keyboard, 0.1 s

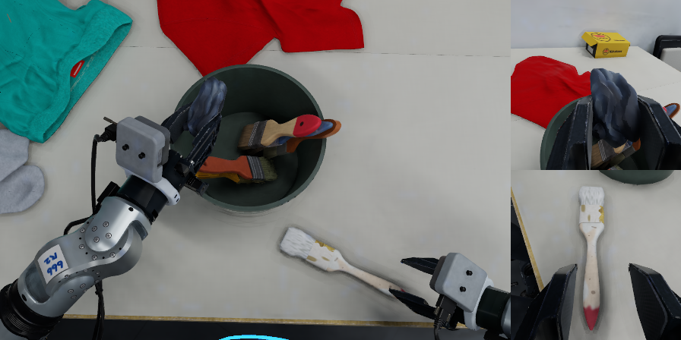R 208 774 98, -75 55 38, 45 0 89, 38. L -46 625 259, 52 10 85, 85 -20 -49, 29. Camera 842, 2 95 30, 100 -2 0

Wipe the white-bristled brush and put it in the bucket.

R> d2 f2 s2 x1 L> x29
